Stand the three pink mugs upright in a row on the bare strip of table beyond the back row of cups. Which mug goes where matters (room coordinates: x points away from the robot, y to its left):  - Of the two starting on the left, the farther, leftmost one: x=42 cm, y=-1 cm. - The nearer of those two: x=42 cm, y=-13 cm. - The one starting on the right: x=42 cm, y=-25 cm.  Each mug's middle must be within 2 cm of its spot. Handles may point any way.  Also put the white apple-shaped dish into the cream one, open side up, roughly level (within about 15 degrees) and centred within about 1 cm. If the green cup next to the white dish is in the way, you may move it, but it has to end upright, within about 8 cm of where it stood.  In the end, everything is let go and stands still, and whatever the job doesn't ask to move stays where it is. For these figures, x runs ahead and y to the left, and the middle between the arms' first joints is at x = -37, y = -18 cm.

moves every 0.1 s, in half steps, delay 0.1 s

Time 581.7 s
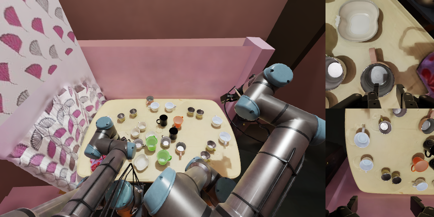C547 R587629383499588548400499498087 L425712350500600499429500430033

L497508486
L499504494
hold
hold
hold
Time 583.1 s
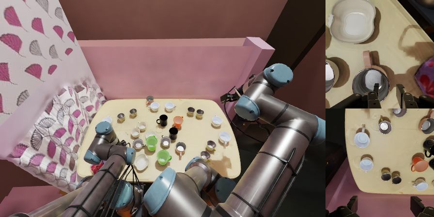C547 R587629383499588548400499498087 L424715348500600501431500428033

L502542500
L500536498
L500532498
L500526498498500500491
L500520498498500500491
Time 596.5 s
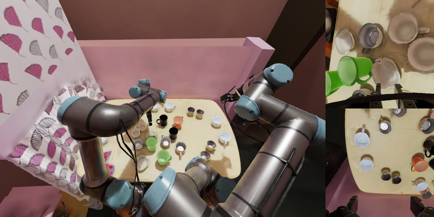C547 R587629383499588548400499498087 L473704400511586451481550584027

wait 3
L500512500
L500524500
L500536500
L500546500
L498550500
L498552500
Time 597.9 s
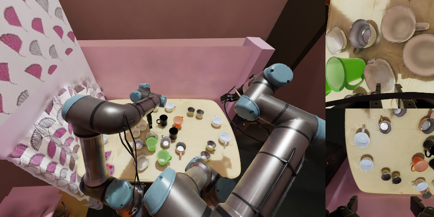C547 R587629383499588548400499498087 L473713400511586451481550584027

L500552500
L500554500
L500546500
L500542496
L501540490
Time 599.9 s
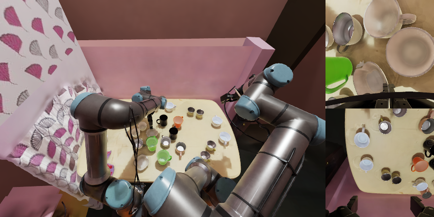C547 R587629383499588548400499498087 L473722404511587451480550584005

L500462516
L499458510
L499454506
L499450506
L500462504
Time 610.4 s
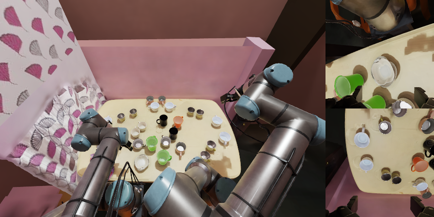C547 R587629383499588548400499498087 L443689343544589486415546526087

L491468493
L496484496
L498492498
L498496500
hold
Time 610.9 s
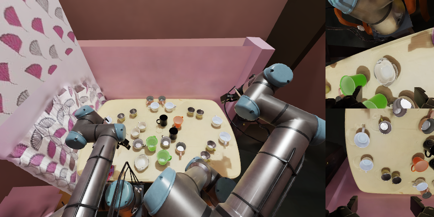C547 R587629383499588548400499498087 L441683342544589486415546526087

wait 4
R496508504
R483528510495500506500
R462560522489498509500
R432602531480498514500
R398642538472498517500
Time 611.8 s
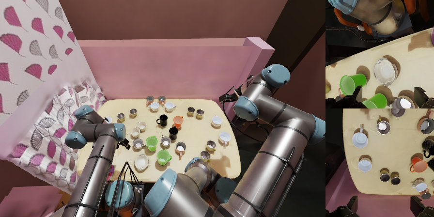C547 R586630384498588547400498498087 L441683342544589486415546526087

R362680536466498519500
R329712524458498516500
R358672513467498511500
R338688495463498506500
R322700470462498500500
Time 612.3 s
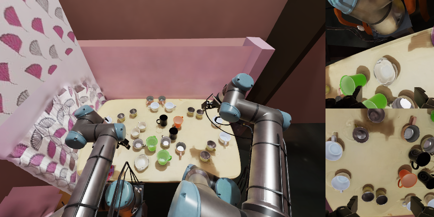C547 R566656389489594531401489498087 L441683342544589486415546526087

R356660469470498499500
R341678445468498495500
R335684421469498491500
R370646430475498491500
R367654410475498487500
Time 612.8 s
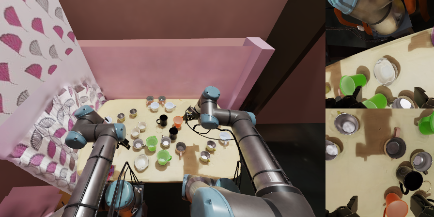C547 R542683384489598514401489499087 L441683342544589486415546526087

R376650395478498484500
R385646386480498482500
R401630389484498482500
R427600408488498485500
R454566437493500489500
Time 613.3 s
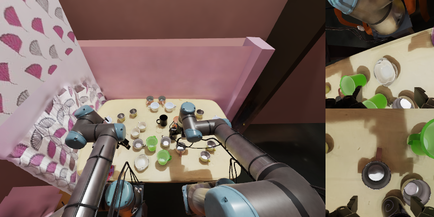C547 R524705369497600502400497499087 L441683342544589486415546526087

R474538461495500493500
R488520481
R495510489
R498504496
hold
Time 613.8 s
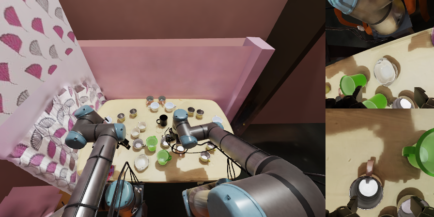C547 R520711363500600500400500499087 L441683342544589486415546526087

hold
hold
R502506500500500500460
R506510501500500500460
R506514501500500500460
R506518503
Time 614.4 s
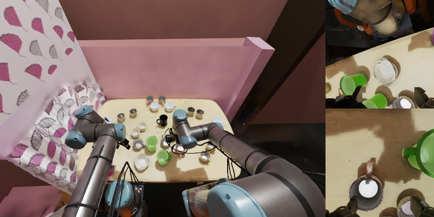C547 R520712363501600499400501499081 L441683342544589486415546526087

R504526502500500500460
R502534502502500500472
R502540502502500500486
R500544502502500500485
R500548502500500500495
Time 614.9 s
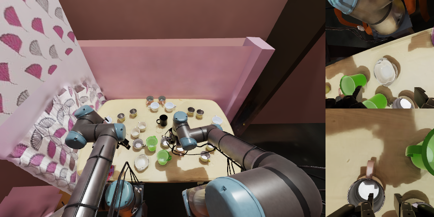C547 R520716363501600500400501499036 L441683342544589486415546526087

R500544502
R500538500
R500534500
R500524500500500500491
R500518500500500500491
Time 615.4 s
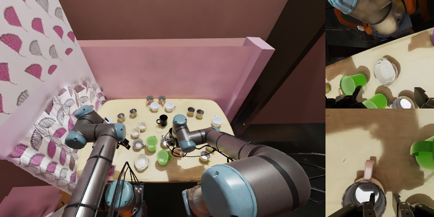C547 R520722363501600499400501499033 L441683342544589486415546526087

R500512502500500500467
R500508502500500500467
R500504502502500500474
R500502502502500500476
R500488502502500500488
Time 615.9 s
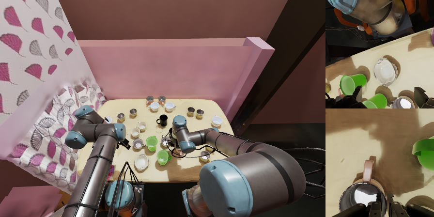C547 R520724363501600499400501499009 L441683342544589486415546526087

R500478500500500502495
R500466500500500502495
R500456502500500502495
R500450504
R500448504
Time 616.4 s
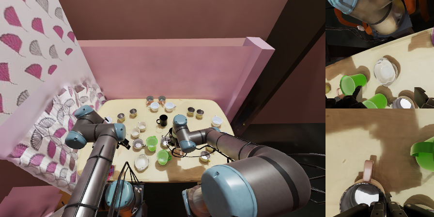C547 R520721362500600499400500499005 L441683342544589486415546526087

R500448504
R500446502
R500450502
R500450502
R500450502
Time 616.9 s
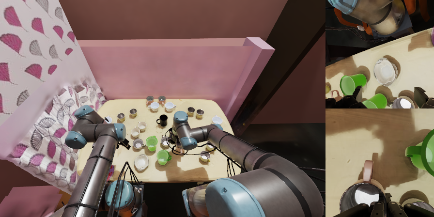C547 R520714362500600499400500499005 L441683342544589486415546526087

R500450502
R500448502
R500448504
R500446504
R500450504
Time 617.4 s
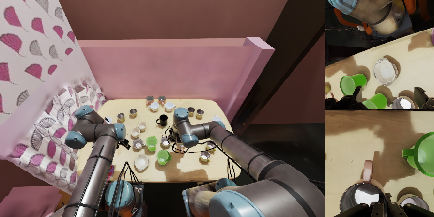C547 R520708362500600499400500499005 L441683342544589486415546526087

R500462502
R500474502
R500484502
R500490502
R500494502
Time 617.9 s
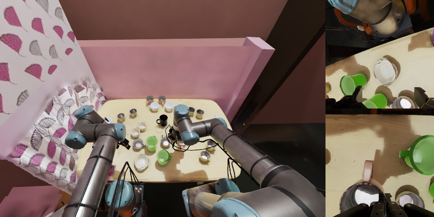C547 R520702362500600499400500499005 L441683342544589486415546526087

R500496502
hold
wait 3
R499498508
R495490526500496500495
R490480557500494500495
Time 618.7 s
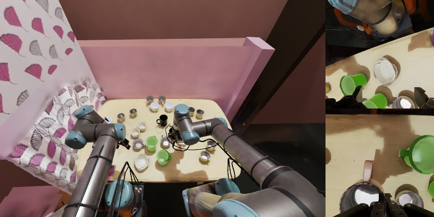C547 R520701363500600500400500499005 L441683342544589486415546526087

R486468595500490500495
R482458635500486498495
R478452673500484498495
R477450707500480498495
R475454737500478500495
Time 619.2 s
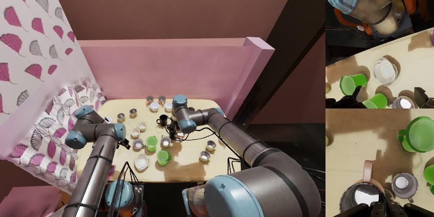C547 R518696378500600500400500493005 L441683342544589486415546526087

R477464761500474500495
R483478705500480500495
R484490715498478500495
R487504726498478500495
R490518748498476500495
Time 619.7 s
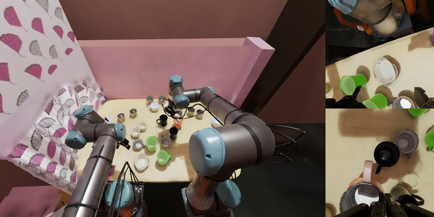C547 R515690413500600500402500482005 L441683342544589486415546526087

R494518698500480500495
R497532705500478500495
R501546703500478500495
R506560714500476500495
R508572712500476500495
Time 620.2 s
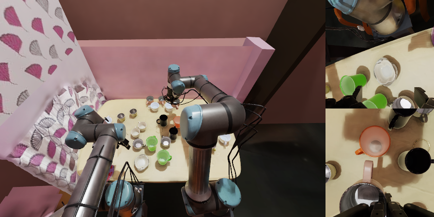C547 R514693445500600500404500471005 L441683342544589486415546526087

R511580700498476500495
R514582676498478500495
R515578648498482500495
R514570616500486500495
R512554582500490500495
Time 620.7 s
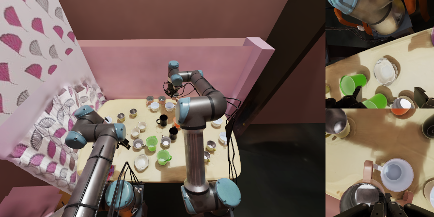C547 R515704474500600500408500460005 L441683342544589486415546526087

R507538551500494500495
R503524528
R501514514
R501510506
R500506502
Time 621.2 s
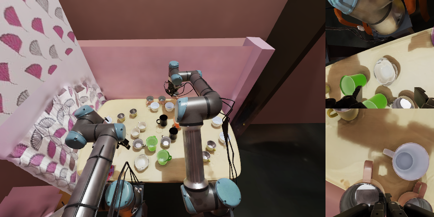C547 R516709482500600500410500457005 L441683342544589486415546526087

R500506500
R500504498
hold
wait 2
R500530500
R500584500
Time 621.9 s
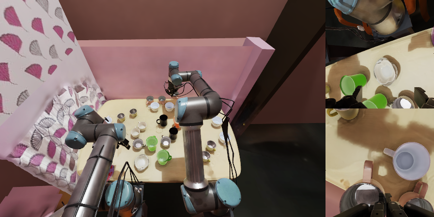C547 R517710482500600500410500457005 L441683342544589486415546526087

R500610500
R500598500
R500570500
R500540500
R500520500
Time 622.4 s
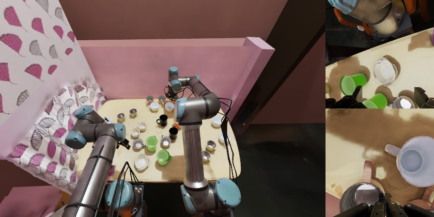C547 R517722482500600500410500457005 L441683342544589486415546526087

R500508500
hold
hold
R500500502500500500514
R500502502500500500509
